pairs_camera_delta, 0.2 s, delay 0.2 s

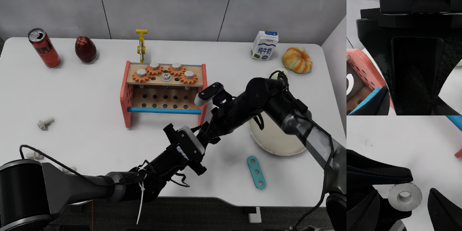R 85 46 730, -45 42 79, 65 -45 61, 48. L 74 51 738, 64 -45 62, 61 79 -6, 31. Camera 851, 3 -41 -91

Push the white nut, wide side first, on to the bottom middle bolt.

R: position x=-7 y=-34 z=-21 rotation rx=+5.9 ry=-3.0 rz=+2.8 grip=+1 | L: position x=-14 y=-9 z=+7 rotation rx=-2.0 ry=+0.1 rz=-4.1 grip=-31
